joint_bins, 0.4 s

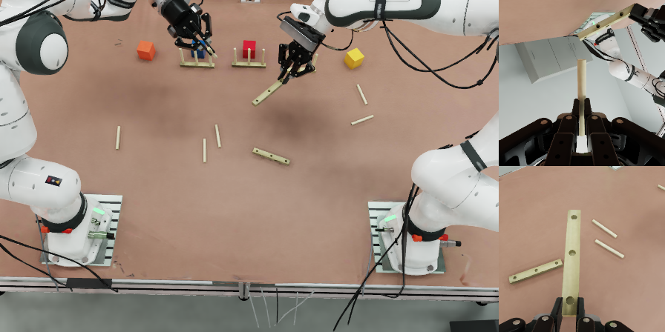R joints -35 40 75 -114 0 121 -97, 402 -110 228, -44 45 -78, 71 70 1, 17. L joints -10 25 -10 -97 -60 77 -28, 407 112 343, -71 -66 -24, 56 -74 38, 8. Camera -315 0 1169, 40 -1 -91, 2 -100 2

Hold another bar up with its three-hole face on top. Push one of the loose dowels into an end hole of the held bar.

121 122 130 124 137 138 137 0 128 126 125 123 111 133 114 0
